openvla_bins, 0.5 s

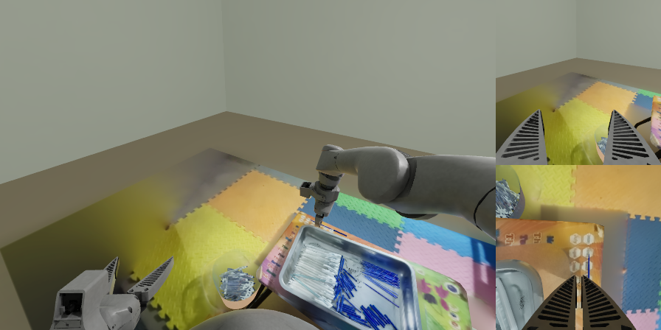R 308 255 871, 9 77 63, 57 -56 61, 8. L -250 235 481, -3 -16 99, 100 0 3, 119. Base. Camera 677, 1 -87 -50

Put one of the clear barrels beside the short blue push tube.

133 134 126 126 130 128 20 128 128 128 128 128 128 253 128 128 128
